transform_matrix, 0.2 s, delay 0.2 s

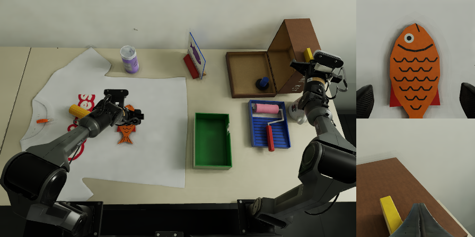R 496 -513 243, 89 -41 -18, -42 -91 -1, 0. L 346 174 76, 33 0 -94, -2 -100 0, 91. Camera 2 -1 874, 39 -3 -92, -2 -100 3
right matrix: 0.165 -0.415 0.895 0.496 -0.083 -0.910 -0.407 -0.513 0.983 -0.007 -0.185 0.243; gripper: 0.000
left matrix: 0.943 -0.017 0.334 0.346 -0.016 -1.000 -0.005 0.174 0.334 -0.001 -0.943 0.076; gripper: 0.091

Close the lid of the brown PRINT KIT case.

right matrix: 0.238 -0.314 0.919 0.494 -0.084 -0.949 -0.302 -0.438 0.968 -0.005 -0.252 0.247
left matrix: 0.943 -0.016 0.333 0.346 -0.015 -1.000 -0.006 0.174 0.333 0.001 -0.943 0.076
